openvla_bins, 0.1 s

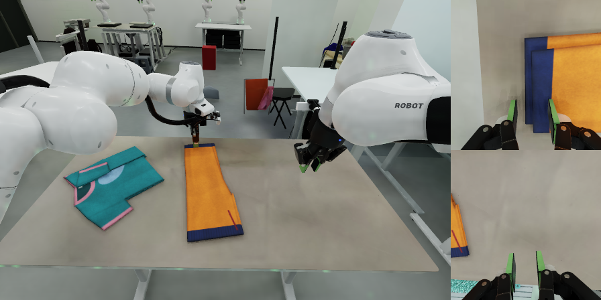R 234 50 591, -6 68 73, 99 -8 15, 33. L -137 -34 952, -3 79 61, 16 60 -78, 39. Camera 578, 3 -79 -61

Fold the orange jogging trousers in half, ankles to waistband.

128 128 128 128 128 128 103 128 128 128 128 128 128 0
